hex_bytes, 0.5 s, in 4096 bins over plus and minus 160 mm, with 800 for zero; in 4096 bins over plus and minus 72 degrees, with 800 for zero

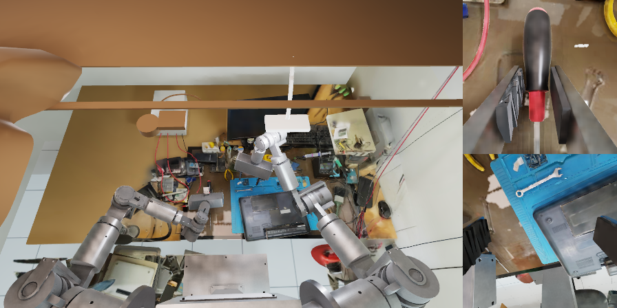R 108 1089 430, -9 99 -13, 95 5 -32, 80. L -95 1238 419, 3 76 65, 99 -10 7, 20. Camera 1269, 2 89 46, 100 -2 0

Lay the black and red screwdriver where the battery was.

8008008008008008002A37817F78757FE7C9808EC9
